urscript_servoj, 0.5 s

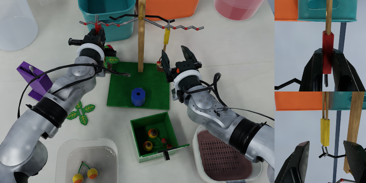R joints -84 -74 90 -7 -83 14 29, 432 -154 192, 97 15 -18, -15 99 -1, 47. L joints -90 26 -68 45 92 -10 -23, 514 29 194, 95 -18 -25, 18 98 -1, 12. Camera 80 -32 682, 45 -4 -89, -9 -100 0
servoj([-1.4615, -1.2853, 1.5669, -0.1154, -1.4538, 0.2367, 0.5085]) # right
rq_move(110) # right
servoj([-1.5662, 0.4464, -1.1820, 0.7874, 1.6131, -0.1719, -0.4036]) # left
rq_move(219) # left

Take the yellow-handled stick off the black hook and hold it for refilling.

rq_move(113) # right
servoj([-1.6119, 0.3991, -1.1833, 0.8167, 1.6170, -0.1895, -0.4433]) # left
rq_move(255) # left
